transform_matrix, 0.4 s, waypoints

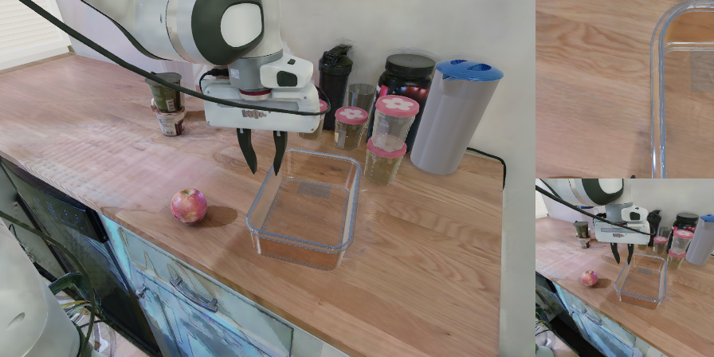R 418 -107 114, 1 -8 -100, 22 -97 8, 38. Camera -9 -356 463, 69 39 -61, 49 -87 0
matrix: 0.976 0.218 0.011 0.418 0.218 -0.973 -0.081 -0.107 -0.007 0.081 -0.997 0.114; gripper: 0.038

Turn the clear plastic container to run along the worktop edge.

matrix: 0.974 0.228 0.017 0.418 0.228 -0.969 -0.089 -0.110 -0.004 0.091 -0.996 0.053; gripper: 0.034
